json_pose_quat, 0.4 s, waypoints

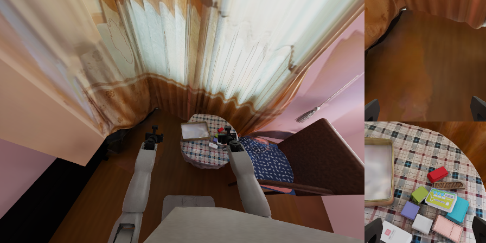R 587 -283 221, 77 -8 -63, 3 -99 16, 89. L 588 289 218, 76 7 -65, -5 -99 -17, 89. Base. Camera 162 60 966, 60 1 -80, 1 -100 0
{"right": {"position": [0.587, -0.283, 0.221], "rotation": [0.064, 0.901, 0.048, 0.427], "gripper": 0.089}, "left": {"position": [0.588, 0.289, 0.218], "rotation": [0.066, -0.907, 0.056, -0.413], "gripper": 0.089}, "base": [0.000, 0.000, 0.000]}

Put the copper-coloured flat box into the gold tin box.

{"left": {"gripper": 0.090}, "base": [0.020, 0.002, 0.016]}
